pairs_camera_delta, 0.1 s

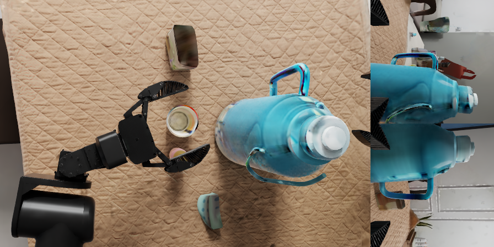R 334 -42 684, -98 -19 -11, 19 -98 5, 105. L 33 -17 639, 91 -34 23, 35 94 1, 105. Camera 856, 15 0 -99

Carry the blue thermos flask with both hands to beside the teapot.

R: position x=-2 y=+16 z=-1 rotation rx=+1.3 ry=-0.5 rz=-4.8 grip=-4 | L: position x=+18 y=+16 z=+2 rotation rx=+0.6 ry=+1.8 rz=+4.1
